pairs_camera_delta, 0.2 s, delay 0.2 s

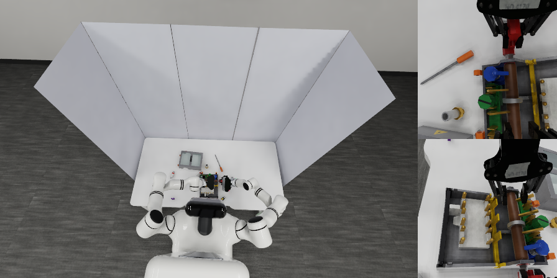R 97 325 1453, -48 13 87, 6 -98 18, 15. L -32 324 1451, 17 14 98, -2 99 -14, 29. Camera 1504, 1 -50 -87

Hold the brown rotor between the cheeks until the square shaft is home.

R: position x=-8 y=+0 z=-1 rotation rx=+0.0 ry=-0.6 rz=-0.1 grip=-15 | L: position x=+1 y=-1 z=+0 rotation rx=+0.0 ry=+0.1 rz=-0.2 grip=-1
